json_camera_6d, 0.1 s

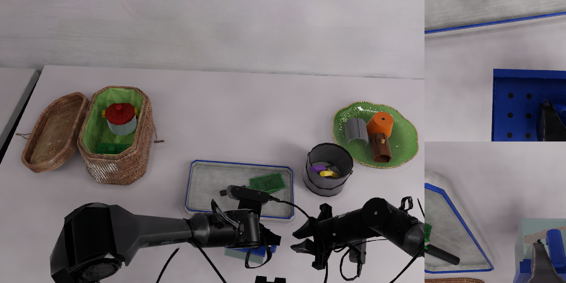R 194 224 917, -55 38 75, -26 77 -58, 27. L 79 209 927, 12 26 96, 97 20 -17, 17. Camera 957, 0 -62 -78
{"right": {"position": [0.194, 0.224, 0.917], "rotation": [0.794, 0.517, 0.320, -0.264, 0.767, -0.585], "gripper": 0.027}, "left": {"position": [0.079, 0.209, 0.927], "rotation": [0.233, -0.945, 0.230, 0.965, 0.197, -0.171], "gripper": 0.017}}

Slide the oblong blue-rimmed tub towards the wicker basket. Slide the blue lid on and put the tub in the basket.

{"right": {"position": [0.197, 0.224, 0.909], "rotation": [0.792, 0.522, 0.317, -0.261, 0.758, -0.597], "gripper": 0.028}, "left": {"position": [0.052, 0.169, 0.916], "rotation": [0.215, -0.955, 0.205, 0.970, 0.186, -0.155], "gripper": 0.000}}
